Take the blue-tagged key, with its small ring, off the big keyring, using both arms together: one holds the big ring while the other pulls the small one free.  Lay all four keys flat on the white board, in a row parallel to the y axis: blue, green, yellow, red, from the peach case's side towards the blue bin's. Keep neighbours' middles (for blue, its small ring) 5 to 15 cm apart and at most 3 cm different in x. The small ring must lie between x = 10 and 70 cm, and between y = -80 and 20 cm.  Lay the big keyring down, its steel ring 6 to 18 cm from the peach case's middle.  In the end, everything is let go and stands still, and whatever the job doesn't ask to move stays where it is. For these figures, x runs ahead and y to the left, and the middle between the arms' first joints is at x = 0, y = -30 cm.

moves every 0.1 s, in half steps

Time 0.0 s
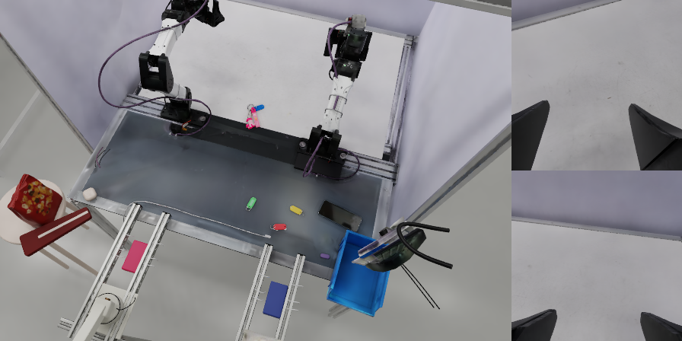C564 R580755503510535593599504488086 L459767562565535568573495432085

R491510499496502501460 L503506489498498501460
R482518497492506502460 L508512479497498503460
R467534496486510502469 L513520458493494504460
R458546493480518504500 L519522443491492505468
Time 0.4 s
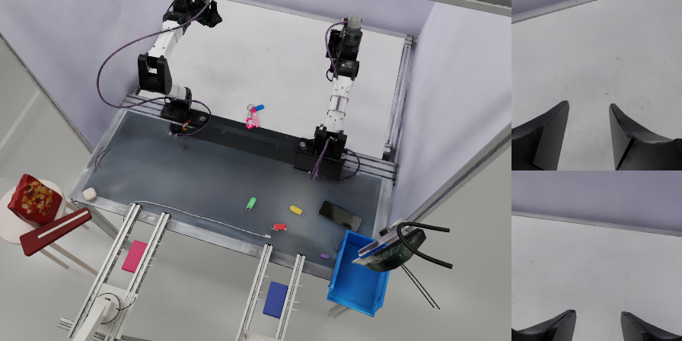C564 R575758503508538592599504489045 L461770558564537567574495432036

R459554490475526506500 L517524436489488506473
R467556488473534507500 L513528437487484506486
R477560489469540508500 L508534441484480509500
R479558488467544509500 L507540443482478510500
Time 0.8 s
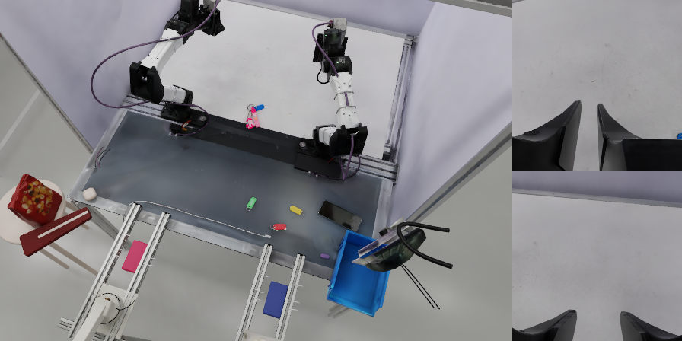C564 R565768502513552584598504483044 L466773547561543567575495434016

R479552486468546511500 L505542444480476511500
R475540487472546511500 L503542444480474511500
R472532486475546513500 L501540445480472511500
R470532485473546515500 L501538445480472511500
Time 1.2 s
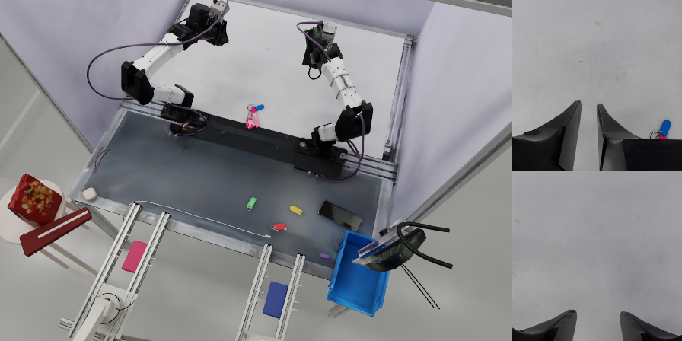C564 R558778502522569569594503467044 L470779537556552565578493438016

R467532483474546517500 L500540448478470511500
R465532482472544518500 L498540448478468511500
R462536481470544518500 L498538450478468509500
R460536481470542518500 L499534452480466509500
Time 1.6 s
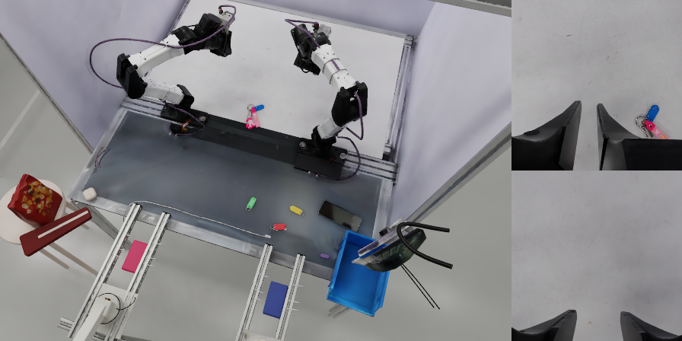C564 R552786501527581552586503449044 L472785526548562562583492444016

R456538481470540523500 L501532453480466509500
R449538479468538525500 L503528453482466508500
R446538478470536529500 L506520454483468506500
R442538477470536529500 L508512455484466501500
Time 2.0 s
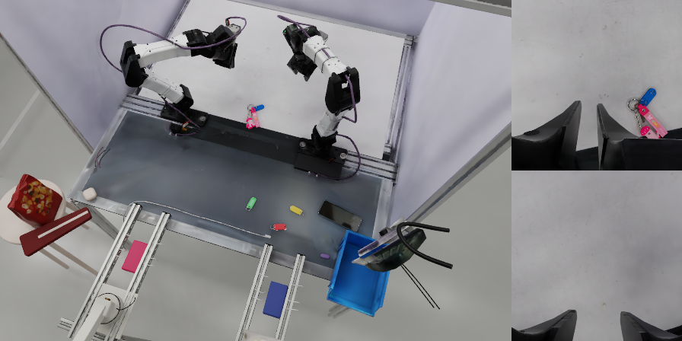C564 R545794500526591533576503435044 L474795516536573557588493453016

R439540476470534531500 L510510455485468499500
R436538479470534531500 L512510454485468499500
R434538479471532533500 L514514453485470501500
R433538482473532532500 L517516455484470501500
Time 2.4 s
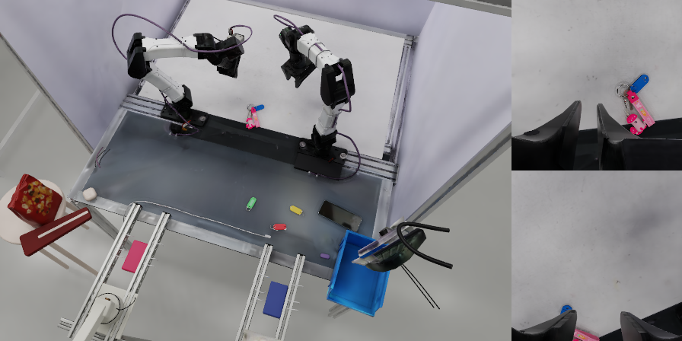C564 R537802498516597516564502423044 L477800507529580553592492462016

R434538484475530533500 L519518456485470501500
R434540484475530532500 L519520456485472499500
R436546483475528532500 L521522455487474498500
R435552481475528532500 L521524455487474498500
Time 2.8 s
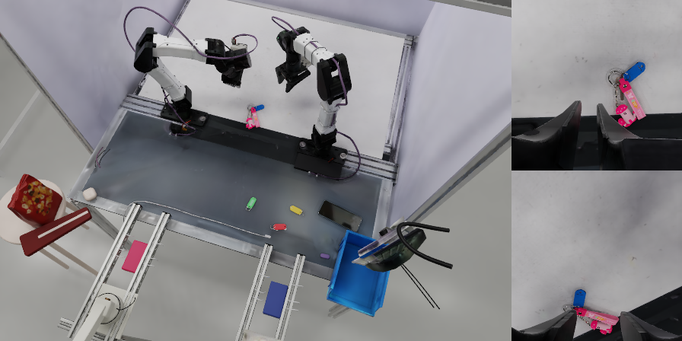C564 R528808498503600505553503415044 L480806499522585548595492471016

R435554481476526531500 L526530456485476499500
R436550483478526530500 L526534456485478499500
R432548486482522527500 L529538459484480497500
R432548486483520526500 L532544462485482494500
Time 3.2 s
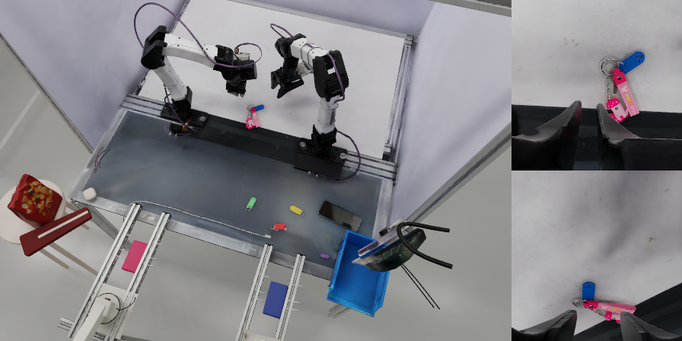C564 R520817497489599497543502410044 L483813492517588544598492480016

R432546486486516521500 L530550475488486496500
R441542488489512516500 L523552486491490497500
R448534490493508511500 L515548495494492500500
R459528490494506506500 L511538503497494499500
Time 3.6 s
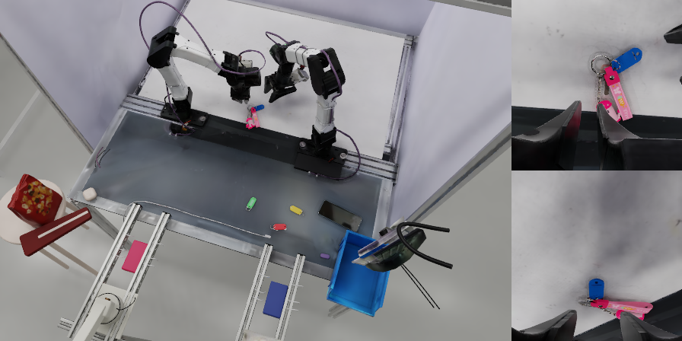C564 R512823496482598495539502408044 L486820490516590540598490484016

R468522487494504502500 L511530509
R475520487494504500500 L506524513
R480520485494502500500 L503522516
R486516483493502498500 L501516515
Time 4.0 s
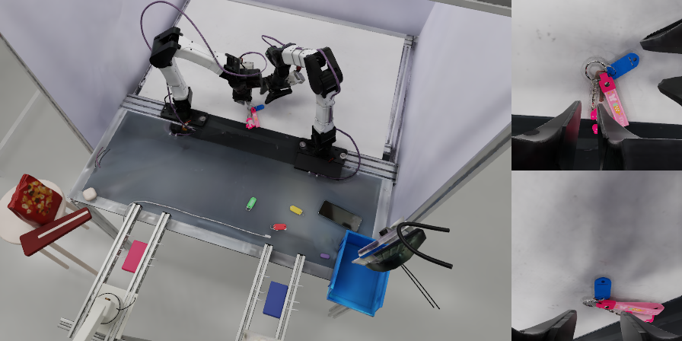C564 R509825497481598495537503407044 L488824491517590540598488485016

R488516483493502498500 L497516516
R488516483493502498500 L495516516
R487518481493500498500 L493518517
R492516482491500499500 L492514513500502506500
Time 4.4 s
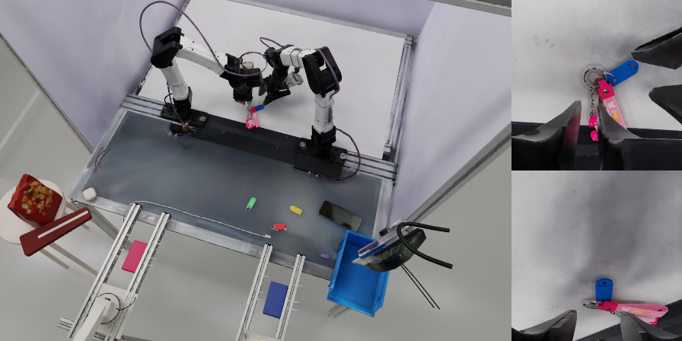C564 R507827496480598495537503407044 L489825492517590540598487487016

R496512482491500499500 L492510509500504506500
R498508482493500498500 L492506507500504506500
R498504482493500498500 L491506505502502506500
R500504481492500496500 L489506506
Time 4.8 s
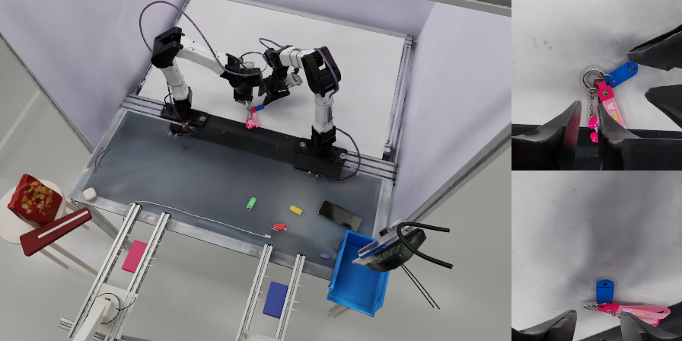C564 R506828496480598495537503407044 L489826492518590540598487486016

R500504481492500496500 L489506506
R501504483493500498500 L489506506
R502504487493500498500 L491504505
R505502490495502497500 L491504505
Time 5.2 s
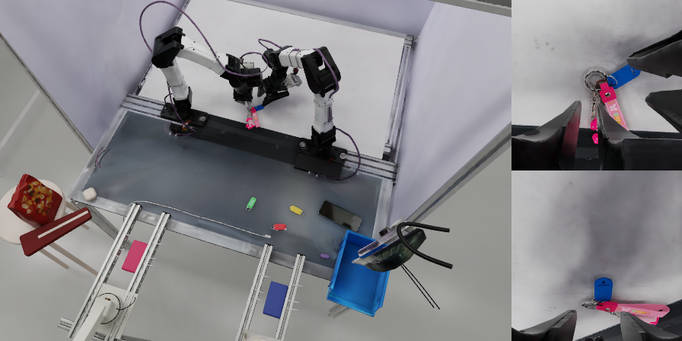C564 R506828495480598494537502407044 L489826493517590540598488485016

R504502492 L493502504
R504500494 L495500504
R503500495 L497500503
hold
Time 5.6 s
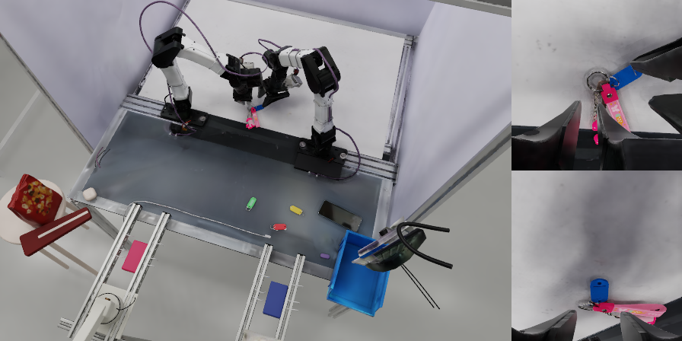C564 R506828495481598493536500407044 L488827493516590540598489485016

hold
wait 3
R496504501 L502504508
R494510502500498500500 L504510513
R492518501 L504518520
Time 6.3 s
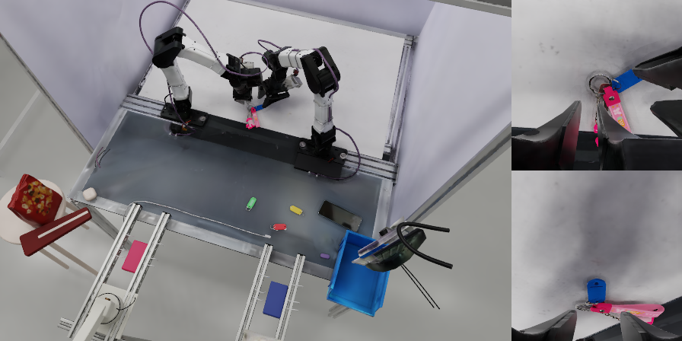C564 R506829494482598492537499407044 L488827494515590541599490486016

R490524501 L507524521499498498500
R491532505 L511528513
R490532508 L514526504
R491528511 L516522497498502494500
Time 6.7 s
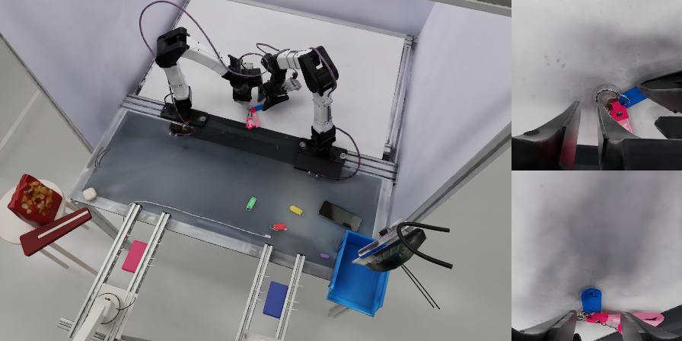C564 R506833492483598490537497407044 L487832497512590541599492487016

R492524513506498504500 L516518497498502494500
R492520513506498504500 L516516497499502492500
R492522513506498504500 L513516496498502492500
R492516513 L511512496498502494500
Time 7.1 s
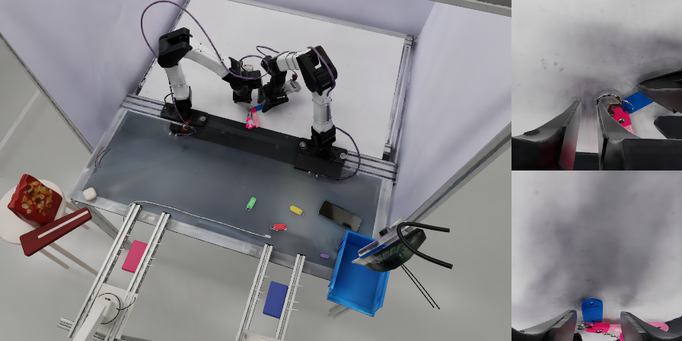C564 R506836493482598490537498407044 L487835497513590541599492487016

R495516510 L511510496498502494500
R495514510 L509510495498502494500
R497512509 L507508496498502494500
R495508510 L507506496498502494500
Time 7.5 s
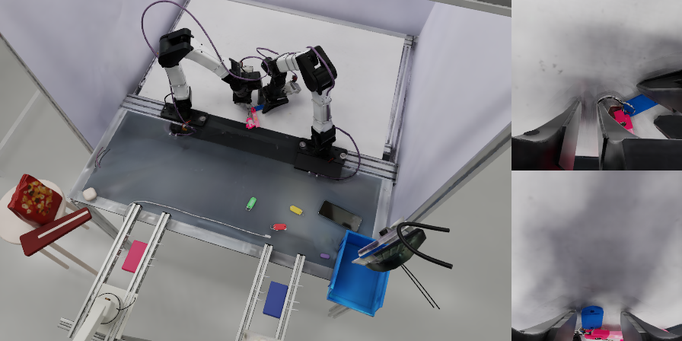C564 R506837493482598491537498407044 L487836497513590541599492487016

R495506510 L509502495498502494500
R497506509 L509502495
R497506509 L507502496
R497506509 L507502496
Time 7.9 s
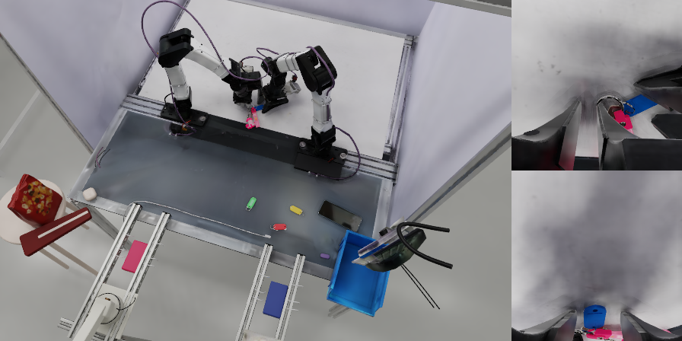C564 R505837493481598491537499407044 L487836497514590541599491486016

R496506508 L507502496
R500506506 L504502494
R501504504 L503502495
R503504501 L501502496
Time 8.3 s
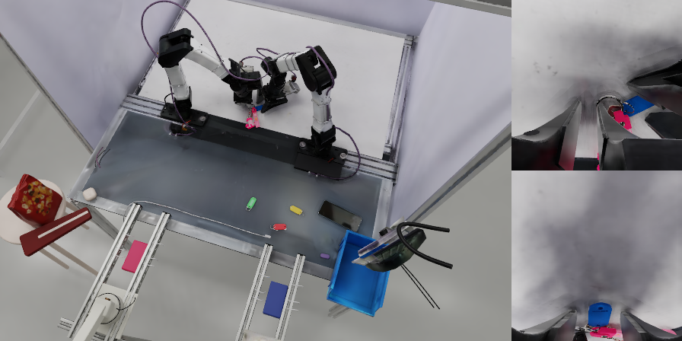C564 R505837493480598492538500407044 L488836497515590541598489486016

R504504501 L500502494
R504504501 L498502494
R504504501 L498502494
R504504501 L499488490
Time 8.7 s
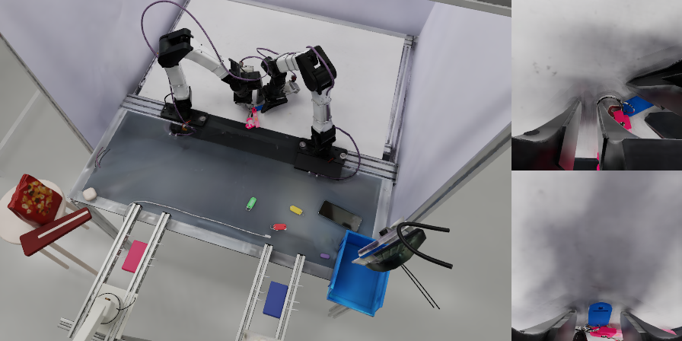C564 R504837493479598492538500408044 L488836497516590541598489486016

R504504501 L497474484
R504504501 L498464486
R503504501 L500456487
R504504501 L513462494
R504504501 L525468498498498494500
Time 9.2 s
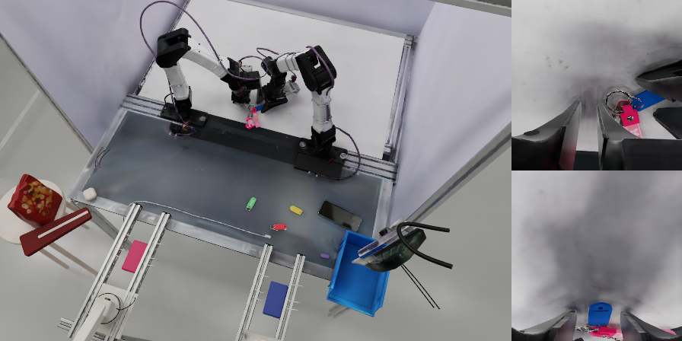C564 R504837493479597492538500408044 L485834496513590541599493486016

R504504501 L532480502498498492500
R504504501 L535488503498498492500
R504504501 L532496502498498494500
R504504501 L532498500498498492500
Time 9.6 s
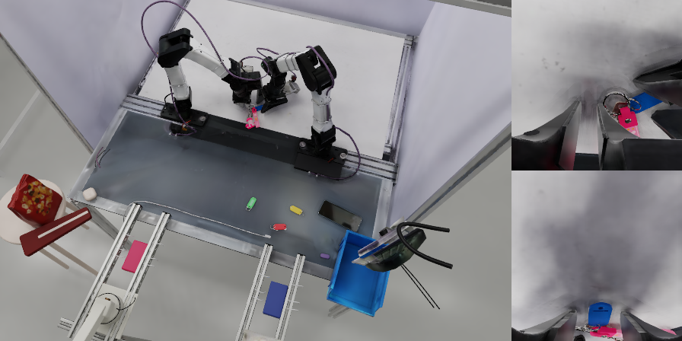C564 R504837493479597492538500408044 L486836496512590541599493486016

R504504501 L530494501498498492500
R504504501 L527494499499498492500
R504504501 L523500499498498492500
R504504501 L518502498498498494500
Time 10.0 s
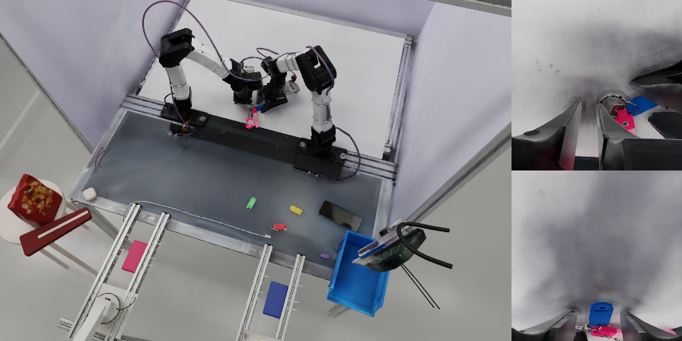C564 R504837493479597492538500408044 L487836497513590541599492486016

R504504501 L516504499498498494500
R504504501 L516504499498498494500
R504504501 L515504499498498494500
R504504501 L515504499
R504504501 L514504498
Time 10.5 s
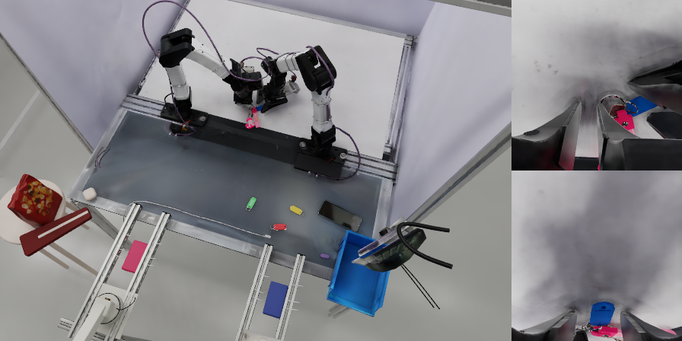C564 R504837493479597492538500408044 L488836497514590541599492486016

R504504501 L514504498
R504504501 L512506498
R504504501 L512506498
R504504501 L512506498
R504492501 L511494496
R504480501 L510482492
R504464501 L509466489
R504450501 L508452487
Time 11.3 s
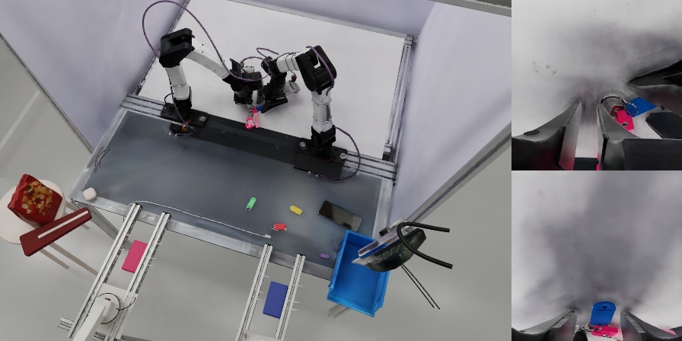C564 R505837493480598491538499408044 L488836497514590541599492486016

R503442503 L510444486
R498436507 L518438486498498492500
R495442510505502503500 L519448487498498492500
R493448511508502504500 L518460490498498492500
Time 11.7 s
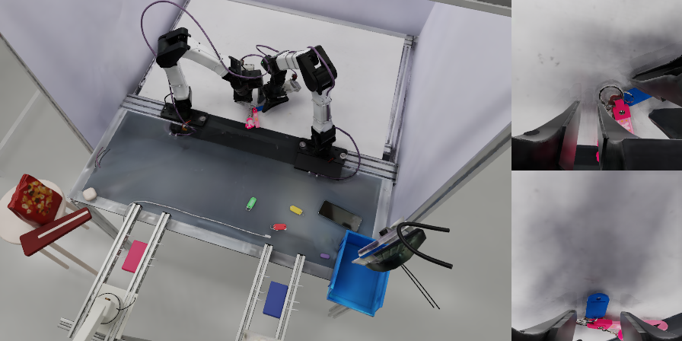C564 R506835492483598488538496408044 L488832496514590541599492485016

R493454511508502504500 L515470493498498494500
R493458511508502504500 L516470492498498492500
R492458513508502506500 L518470492498498492500
R490456514508502506500 L518470492498498492500
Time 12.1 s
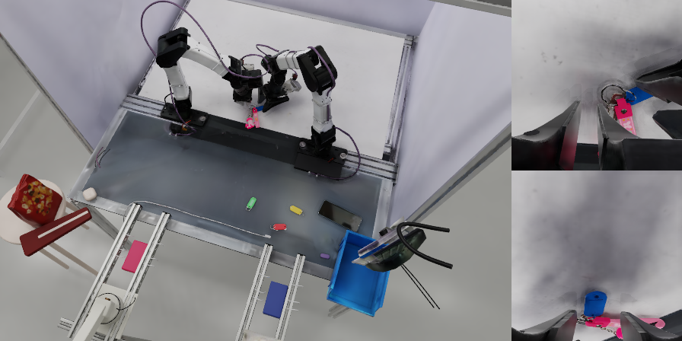C564 R506833492483598489538496408044 L487831496513590541599492486016

R490460514508502506500 L519472494499498492500
R494474508506502504500 L513482496498498494500
R498492501 L503494497
R503506495
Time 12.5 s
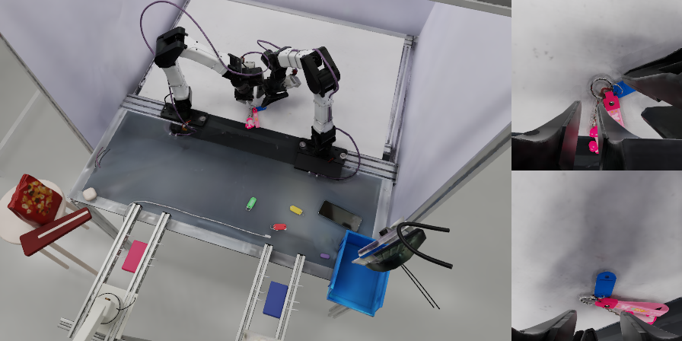C564 R505828494480598493538501408044 L490828495516590541598489486016

R501508496
R501508497
R501508497
R501508497
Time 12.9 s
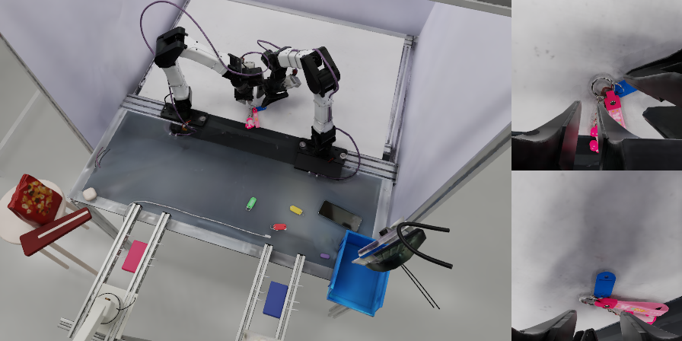C564 R505828494480598493538501407044 L489828495515590540599489487016

R501508497
R501508497
R501508497
R501508497
R501506497
R501506497
R499506498
R500504500
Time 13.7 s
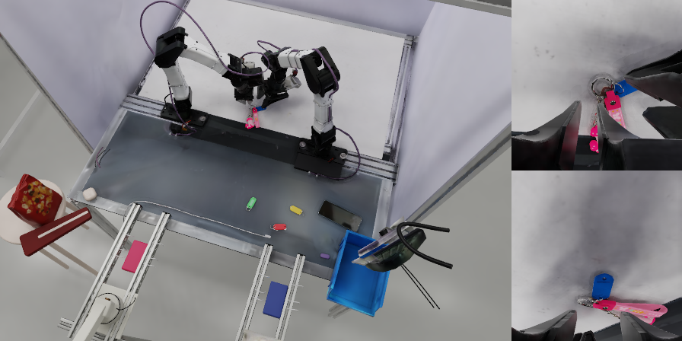C564 R505829494481598492538500407044 L489828495515590540599489487016

hold
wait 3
R504504501500506500500 L504506505500506500500
R511510501500510500500 L508512512500512500500
R515516499500516500500 L511518515500518500500
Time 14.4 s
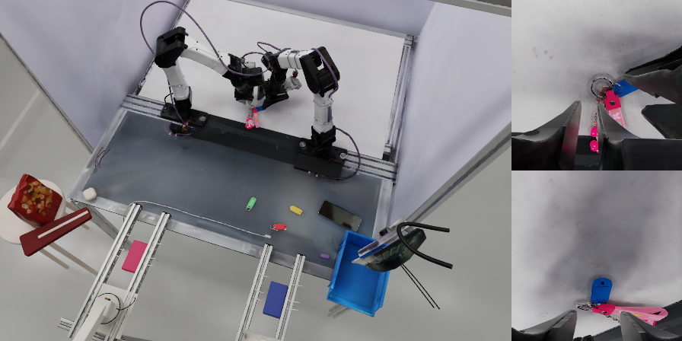C564 R506831493481598491536499407044 L490828495516590540598489484016

R517518501500520500500 L515524520500520500500
R511516507503516501500 L509532516500516500500
R504512511505510503500 L502536508501512502500
R496508514508506504500 L494536502501508502500
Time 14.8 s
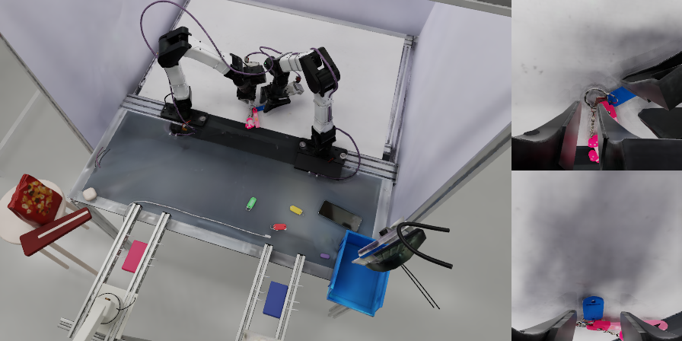C564 R508835492481598491530497405044 L492831497519590539597489479016

R496508512505504503500 L492532501501506502500
R499512509 L492530501
R500514506 L492530501
R503518503 L487530500
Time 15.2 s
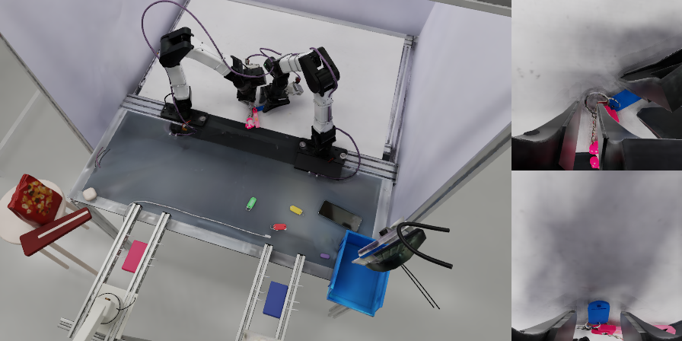C564 R507836493480598493529499404044 L492833497519590539597489478016

R506516500 L485530501
R504510501 L485524501
R504508501 L487518500
R506508500 L490514501
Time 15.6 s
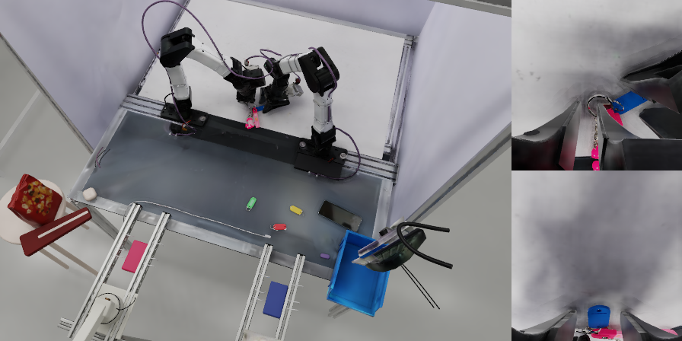C564 R507837493479598493529500404044 L492835497520590539597489477016

R508508498 L489514499
R508506498 L489514499
R508506498 L487514500
R508506498 L489512499
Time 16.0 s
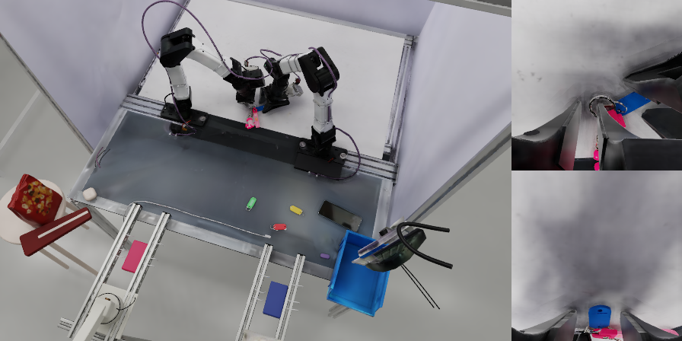C564 R507837493479598493529500404044 L491836497519590539597489477016

R508506498 L494508500
R508506498 L498504501
R508506498 L498504501
R508506498 L498504501500500500492
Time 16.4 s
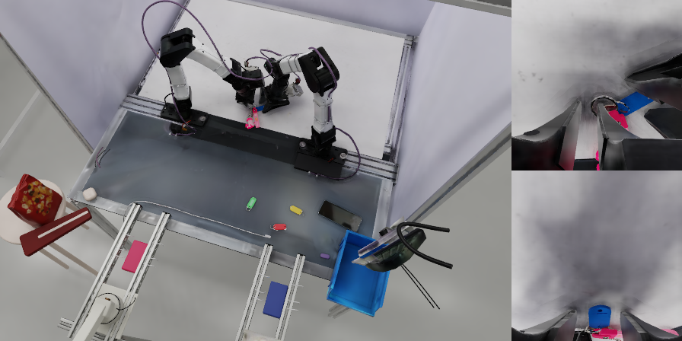C564 R507837493479598493529500404044 L491836497519590539596490476015

R508506498 L498504501500498500492
R508506498 L498504501500498500493
R508506498 L496504501
R508506498 L496504501
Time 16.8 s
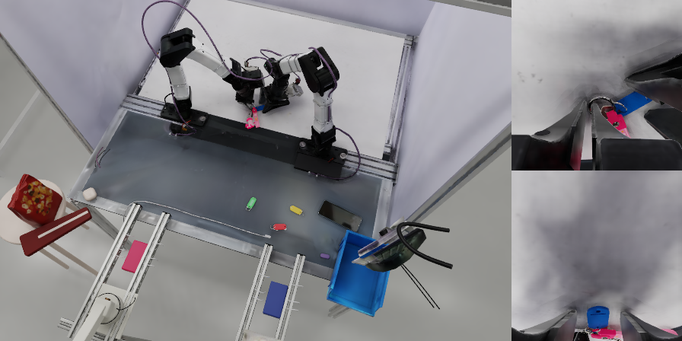C564 R507837493479598493529500404044 L491836497520590539596489476005

R508506498 L496504501
R508506498501500497460 L496504501500498500495
R508506498501500497460 L496504499500498500495
R510506497501500496469 L496504499
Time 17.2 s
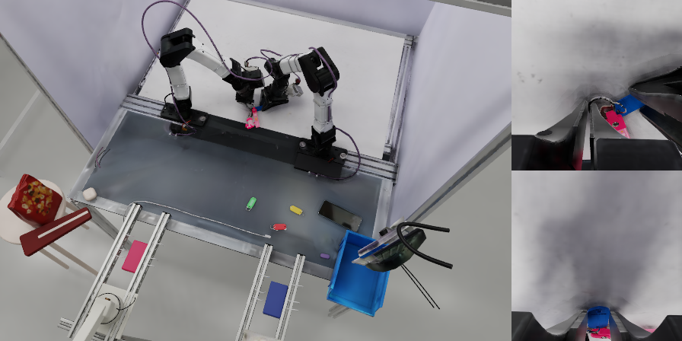C564 R507837493478597493529500404021 L491836497520590539596489476003

R510506499501500496479 L496504499
R510506499501500496479 L496504499
R510506499501500496479 L496502499
R510506499 L496504499
R510506499 L496504501
R510506499 L496504499
R510506499 L496504499
R510506499 L496504499
R510506499 L496504499
R510506499 L496504499
R510506499 L496504499
R511504503501494496490 L493502498498494501498
R512502504501490496490 L490502495498488501498
R516498510501482496490 L485502492500480500498
R518494515501476496490 L479502488500474500498
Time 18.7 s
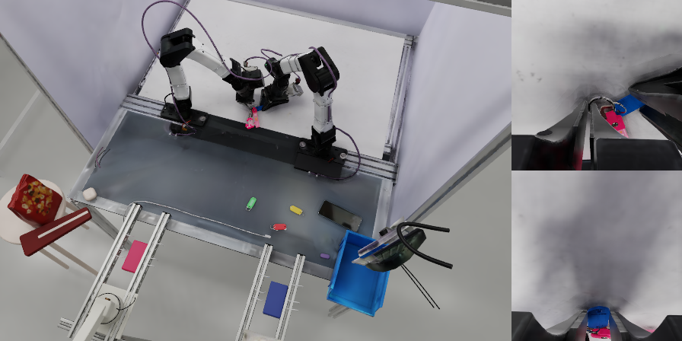C564 R507837493477597493532500405021 L491836497520590539597488480003

R521492520500470494490 L472500486501470502498
R525490524502468493490 L467500481499468504498
R533490529502468493490 L457500472498468507498
R541492535504472494490 L445500467499470509498
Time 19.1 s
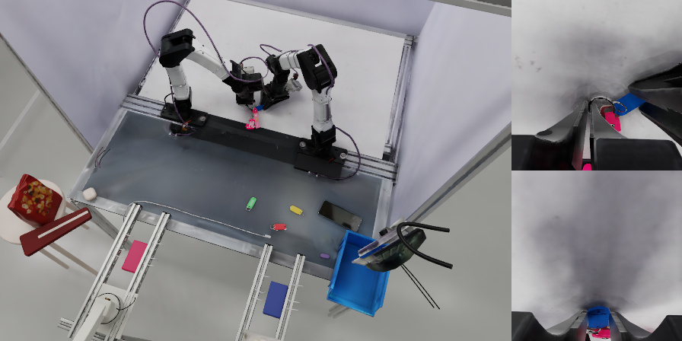C564 R508837495478597487545499411021 L492836495519589542598482494003

R547492541504478494490 L436502466498476513498
R548494545508484493490 L426502465497484516498
R545494546511492490490 L421504471495490523498
R547498548513496487490 L415508471494498527498
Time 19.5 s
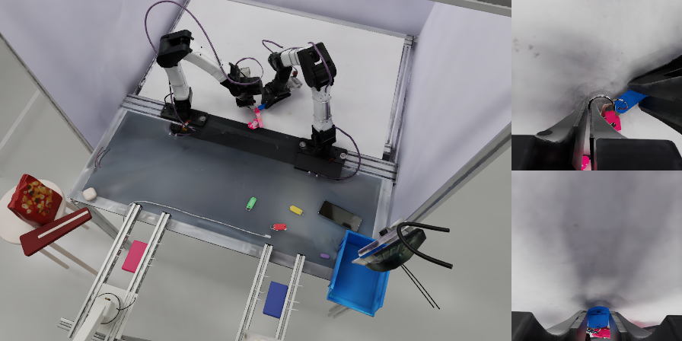C564 R509836495475595482554499416021 L493834494521586546597475504002

R552500550513502483490 L410512470494502532498
R553502552513504483490 L404514470494504533498
R556504555515504480490 L401516469493506536498
R559506557517506480490 L400518470493508538498
